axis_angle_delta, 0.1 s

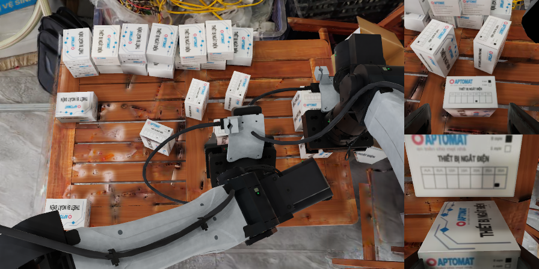R 326 -211 71, 5 0 -100, 15 -99 1, 51. L 307 -47 102, 78 20 -59, 24 -97 -2, 63. Camera 100 -15 703, 32 3 -95, 10 -99 0

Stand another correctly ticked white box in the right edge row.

right position: 0.3 0.1 0.2; rotation: 0.83 -0.52 0.21 0.7; gripper: 0.9
left position: 0.0 0.0 0.0; gripper: 6.4
